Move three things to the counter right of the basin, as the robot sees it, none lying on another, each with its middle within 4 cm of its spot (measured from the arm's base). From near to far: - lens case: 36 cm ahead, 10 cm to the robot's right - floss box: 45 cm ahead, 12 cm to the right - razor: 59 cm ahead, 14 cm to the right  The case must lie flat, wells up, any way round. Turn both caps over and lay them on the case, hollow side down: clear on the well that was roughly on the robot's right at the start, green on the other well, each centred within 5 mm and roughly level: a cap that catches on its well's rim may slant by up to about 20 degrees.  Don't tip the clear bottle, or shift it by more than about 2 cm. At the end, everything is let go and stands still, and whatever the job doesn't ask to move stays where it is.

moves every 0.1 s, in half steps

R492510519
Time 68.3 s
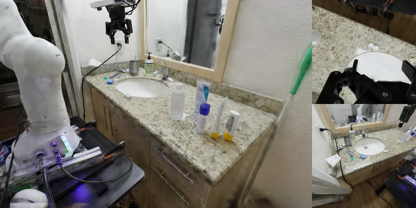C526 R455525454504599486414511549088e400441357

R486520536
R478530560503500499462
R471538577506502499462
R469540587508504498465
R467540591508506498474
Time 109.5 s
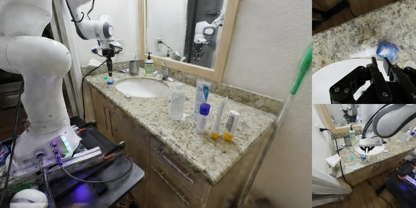C526 R423579507498600498467502595020e419452406

R500508526501438498540
R501510524502438497540
R502510525502438497533
R502512525502438497525
R501512527501438498516
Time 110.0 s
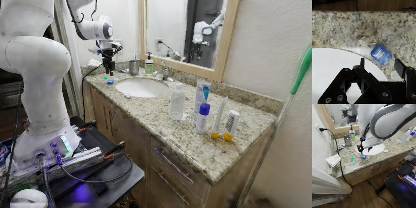C526 R421580510499600498436501577064e419454408

R501514527501438498507
R501516524501438498500
R502518523502436497500
R504520519502436497500
R504522519502438497500
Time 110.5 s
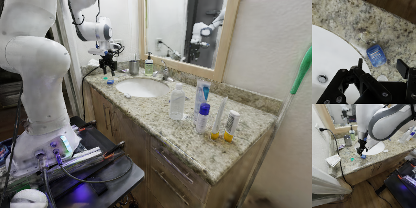C526 R419582512499600498413500548071e421456410

R507524519503438499500
R508526517503438499500
R511520517504454498500
R511520517504454498500
R509520515506452499500
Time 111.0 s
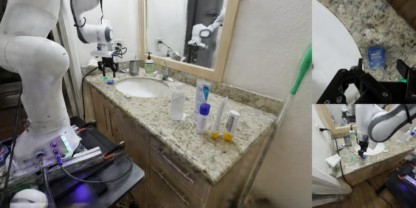C526 R419585513499600497402500519071e423457412

R506516516506460499500
R508514517507472497500
R508510517507484497500
R508508517507490497500
R506506516507492497500
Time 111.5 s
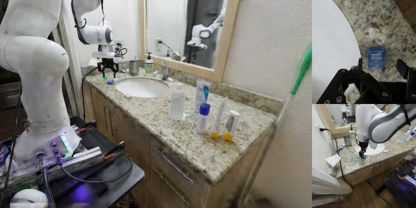C526 R419586513499600497400499505071e424458413

R508506517507492497500
R509506515506492499500
R509506515506494499500
R507506514506494499500
R506506516506494499500
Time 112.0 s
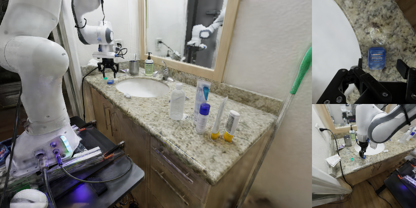C526 R419586513499600497400499504071e424458413

R506506516506494499500
R506506516506494499500
R506506516506494499500
R506506516506494499500
R506506513506496499500
R503504509
R502502504
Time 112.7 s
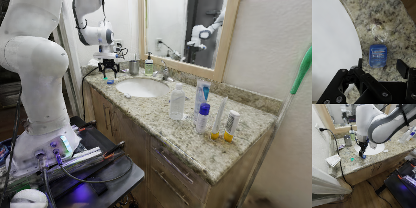C526 R420587514499600499400499502071e425459413

hold
hold
hold
R500510500501496498500
R500520500501494498500
R499528497501492498500
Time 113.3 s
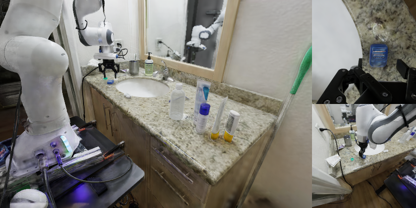C526 R420588515500600500400500500071e425459414

R499524497
R499524494
R499520494
R501520496
R502516494499498497500
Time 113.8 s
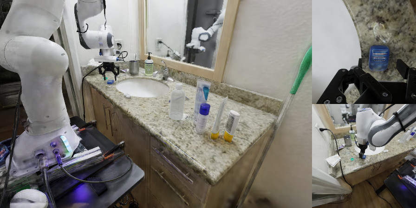C526 R419592515500600500400500498071e426461416

R502518494
R502518494
R503514495
R503510495
R503506495
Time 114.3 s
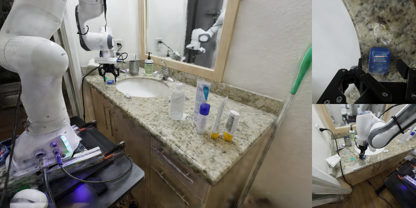C526 R419594515500600500400500497071e427462417

R505502496
R505502496
R503502495
R501502496
R501500496
R501500496
R501500496
R501500496
R501502496
R501500496
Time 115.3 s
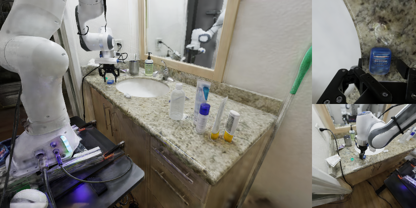C526 R419595515500600500400500497071e427462417

R501500496
R502498497
R503498495
R502498497
R501498496
R501498496
R501498496501502498460
R501498496501502498460
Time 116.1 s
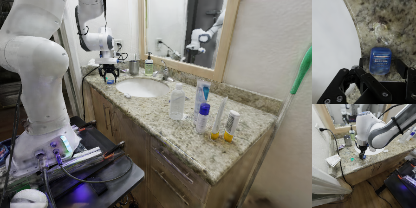C526 R419595515500600500400500496064e426462417

R501498496500502500460
R502498494500502500460
R502498494500502500460
R502498494500502500460
R502498494500502500460
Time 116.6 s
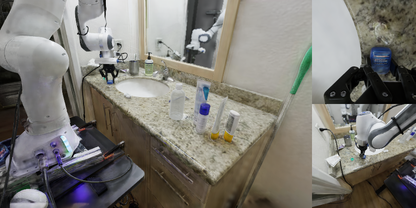C526 R419595515500600500400500496041e426462417

R502498494500502500460
R500498493
R500498493
R500498493
R500498493
R500488493
R500476493
R500458493
R499442494
